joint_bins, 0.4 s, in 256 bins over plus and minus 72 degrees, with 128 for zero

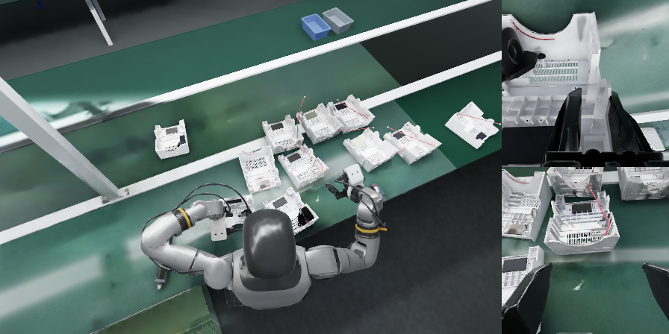R joints -12 -52 -33 -19 18 72 58, 298 -277 164, 72 31 -62, 36 -93 -5, 82. L joints 72 126 75 -35 15 -24 -66, 211 154 117, 25 2 -97, -8 100 0, 19. Camera -120 49 1053, 48 -2 -87, -5 -100 -1

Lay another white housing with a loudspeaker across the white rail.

128 128 128 128 128 128 128 255 122 127 131 130 120 123 122 0
